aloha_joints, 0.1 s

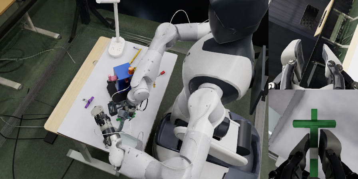R joints -8 -106 -19 -69 26 50 41, 361 225 73, 26 26 -93, 55 -83 -8, 15. L joints 36 -3 3 -100 68 31 47, 445 325 288, 72 -67 16, -17 -40 -90, 35. Camera 110 743 1244, 19 -51 -84, -94 -35 0
[0.636, -0.058, 0.053, -1.744, 1.180, 0.548, 0.814, 0.28, -0.137, -1.850, -0.324, -1.212, 0.454, 0.867, 0.707, 0.12]

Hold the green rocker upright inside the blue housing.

[0.671, -0.064, 0.076, -1.732, 1.164, 0.682, 0.887, 0.29, -0.135, -1.815, -0.243, -1.230, 0.492, 0.857, 0.702, 0.00]
